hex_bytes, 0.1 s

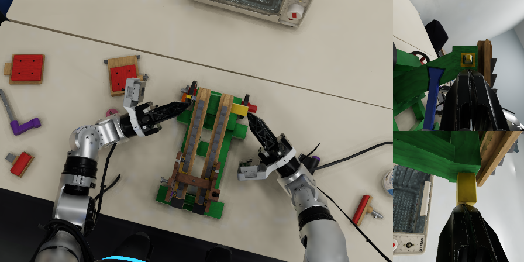R 107 696 214, -60 -29 74, -17 -86 -47, 0. L -24 698 239, 93 -24 27, -12 -91 -40, 0. Camera 808, 0 97 26, 100 0 0

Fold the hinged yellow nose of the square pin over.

802805802800800800FFF7F78028027FD7FA7FBFFF
